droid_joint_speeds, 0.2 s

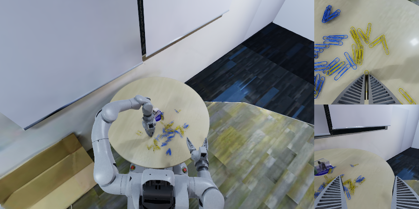R joints -142 5 8 -166 4 -23 8, 363 -256 165, 94 1 -34, 0 -100 -1, 119. L joints -35 20 136 -77 -22 -31 -58, 446 70 16, -21 -7 -97, -30 95 0, 5. Camera -142 0 1317, 56 2 -83, 4 -100 0

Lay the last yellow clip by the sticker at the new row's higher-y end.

[0.00, 0.00, 0.00, 0.00, 0.00, 0.00, 0.00, 0.01, 0.01, -0.01, 0.00, 0.03, -0.03, -0.02, -0.04, 0.96]
